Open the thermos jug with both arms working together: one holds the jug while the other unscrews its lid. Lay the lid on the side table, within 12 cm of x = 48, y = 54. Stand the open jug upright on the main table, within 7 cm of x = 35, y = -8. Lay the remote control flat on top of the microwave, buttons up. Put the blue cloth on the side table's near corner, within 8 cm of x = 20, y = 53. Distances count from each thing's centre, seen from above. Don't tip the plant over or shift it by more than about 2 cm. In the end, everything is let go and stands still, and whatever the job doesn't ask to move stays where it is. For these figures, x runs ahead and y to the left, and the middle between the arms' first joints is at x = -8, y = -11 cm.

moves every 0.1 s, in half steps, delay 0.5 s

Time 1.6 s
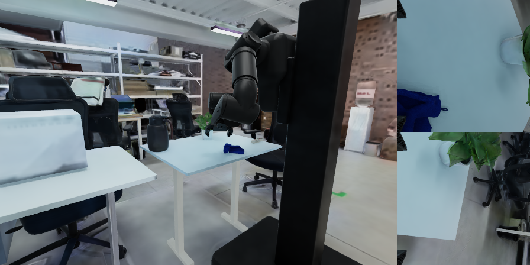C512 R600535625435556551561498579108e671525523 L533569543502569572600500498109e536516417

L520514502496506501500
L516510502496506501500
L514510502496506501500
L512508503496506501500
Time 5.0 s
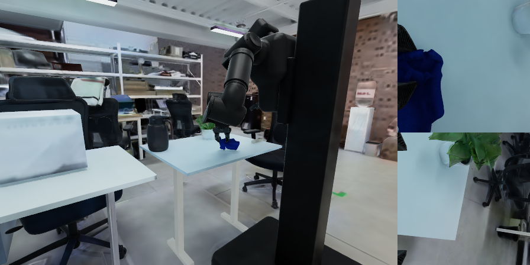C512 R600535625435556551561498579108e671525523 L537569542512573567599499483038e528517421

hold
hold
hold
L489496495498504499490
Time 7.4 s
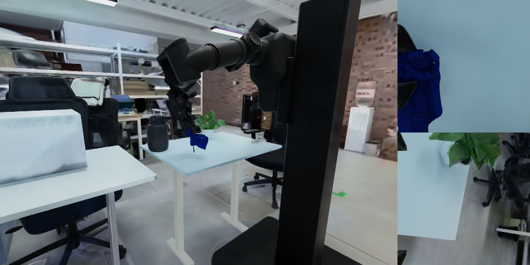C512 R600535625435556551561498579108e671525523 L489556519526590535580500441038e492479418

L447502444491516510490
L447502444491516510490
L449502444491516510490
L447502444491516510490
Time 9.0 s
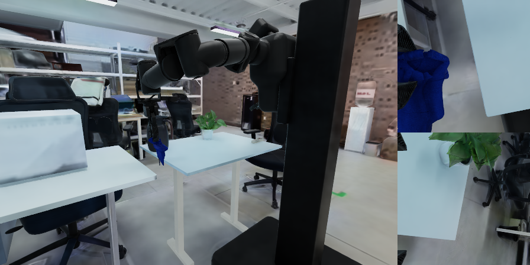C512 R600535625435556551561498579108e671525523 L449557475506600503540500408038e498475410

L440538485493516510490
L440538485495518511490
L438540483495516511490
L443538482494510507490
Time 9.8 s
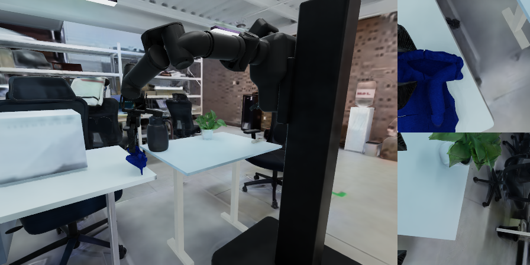C512 R600535625435556551561498579108e671525523 L424570471489599501515502401038e485465424

L476516489
L480514488
L484510489
L487508494
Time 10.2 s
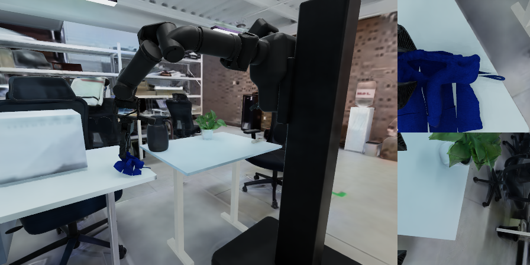C512 R600535625435556551561498579108e671525523 L416575469486599500512501401038e478461435

L488508497
L487508496
L487506496
L488504497499500502540
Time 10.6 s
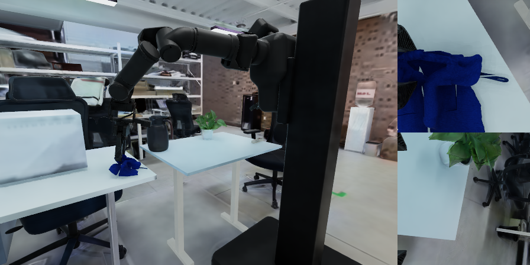C512 R600535625435556551561498579108e671525523 L412578468487599499512501401038e475461442

L494502500499500502540
L496500501500500500537
L496498501500500500519
L496498501500500500507
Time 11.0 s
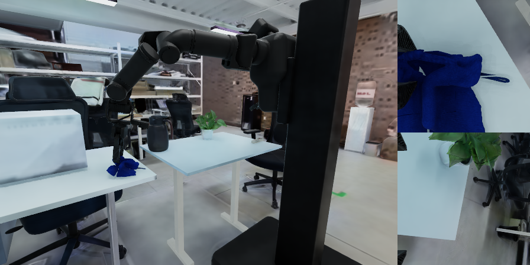C512 R600535625435556551561498579108e671525523 L410579467487599499512500401038e474462446

hold
hold
hold
L499484502499502502500
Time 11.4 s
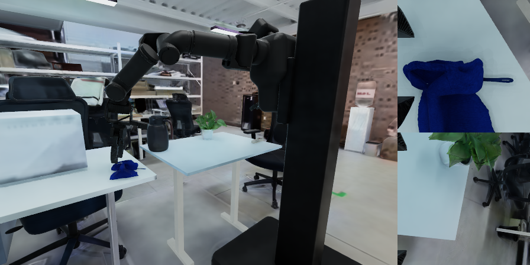C512 R600535625435556551561498579108e671525523 L409580467487599499512500401079e474462447

L499470502499506502500
L505446520501514502500
L511428536501520502500
L518424569503522503528
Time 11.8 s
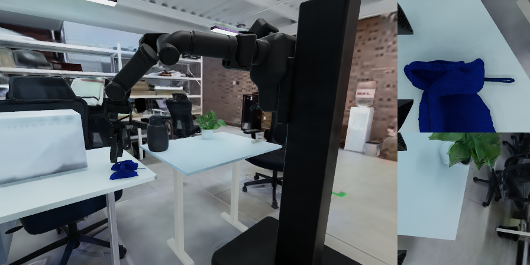C512 R600535625435556551561498579108e671525523 L409579467487599499512500401080e474462447

L521428587503524503528
L525430594503526503522
L524430592503526505509
L526432592503526505500
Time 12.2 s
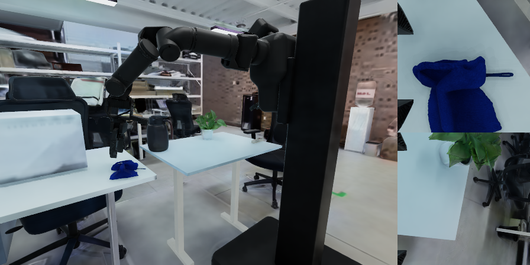C512 R600535625435556551561498579108e671525523 L410570470485599498503499400080e475458442

L526432592503526505500
L526432592503524505500
L526434591501524502500
L527438589501526502500
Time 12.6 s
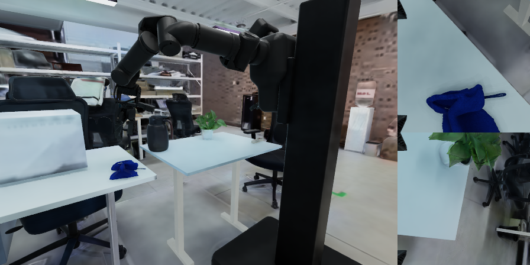C512 R600535625435556551561498579108e671525523 L415557486483599502486499401109e476453440

L525442588501526504500
L525460580501524502500
L523476573501524502500
L513492541499514502500
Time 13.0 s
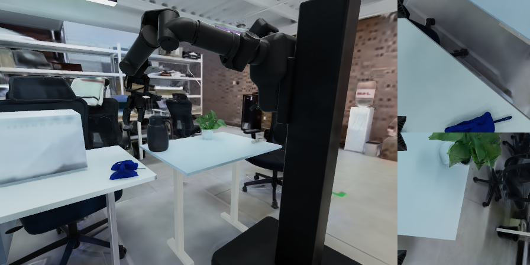C512 R600535625435556551561498579108e671525523 L421544504481598506469500405109e476447444

L512500539501516502500
L516504552501520502500
L521504566501524504500
L521504566501526504500
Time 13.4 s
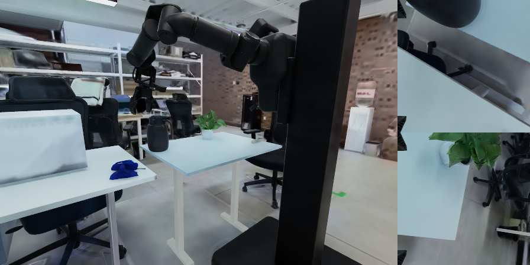C512 R600535625435556551561498579108e671525523 L426535521480597511453501412109e475441453

L519504564501524502500
L519504564501524502500
L518504561501524502500
L518504555499520502500
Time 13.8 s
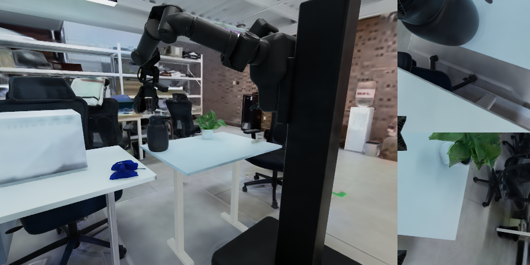C512 R600535625435556551561498579108e671525523 L429535532480597515442500419109e475439461

L512502539499514502500
L510504530499512502500
L508504525499510502500
L508502525500510500500
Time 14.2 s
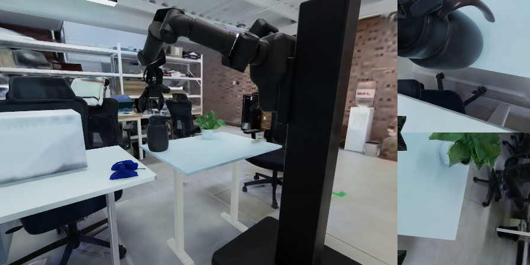C512 R600535625435556551561498579108e671525523 L433535545482596520428501430109e475437470

L505502520500508500500
L502502515499506502500
L503502511
L503500511502504501500
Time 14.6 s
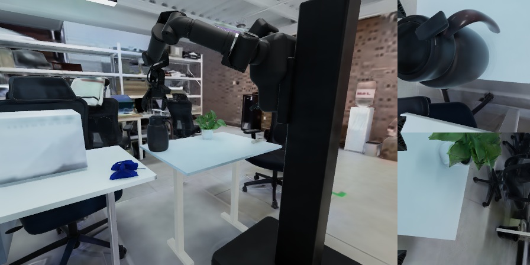C512 R600535625435556551561498579108e671525523 L435536553482596522422500437109e476437477

L503500513502506501500
L503500513
L504502509
hold
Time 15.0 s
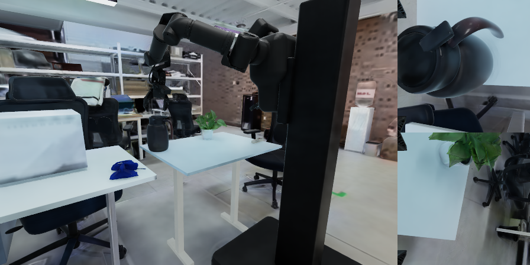C512 R600535625435556551561498579108e671525523 L436536556483596523420500441109e477437480

hold
hold
hold
L500516500
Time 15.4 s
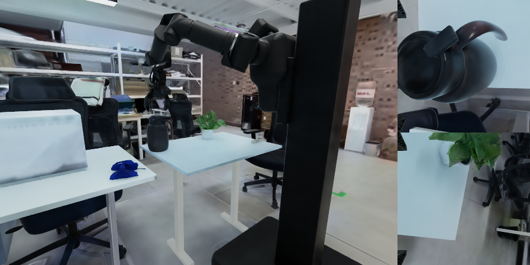C512 R600535625435556551561498579108e671525523 L437536558483596524418500443109e477437482

L500530500
L503550497
L505560495
L504556493
L504544495
L501532496
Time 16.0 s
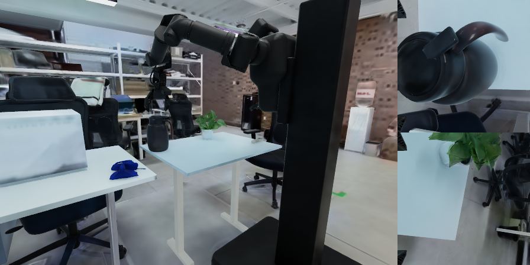C512 R600535625435556551561498579108e671525523 L437538559483595525418500442109e477438482

L499524496
L499516498498502499470
L499510498498500499470
L497504495498500501474
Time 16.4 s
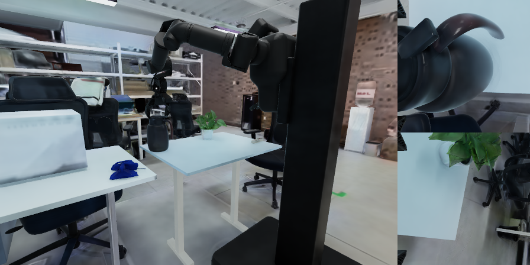C512 R600535625435556551561498579108e671525523 L438548559483596524418500443109e476442484

L501504496498500499485
L501504496498500499485
L499504496500500500484
L501496496
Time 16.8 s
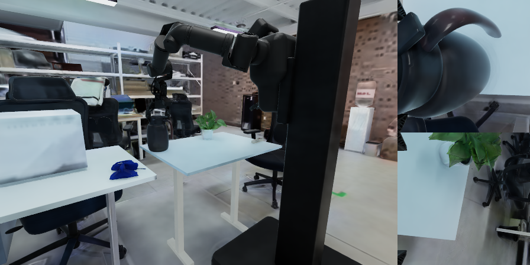C512 R600535625435556551561498579108e671525523 L438551559484596524418500443095e476444485

L503490497
L509474498
L513458504
L507462510
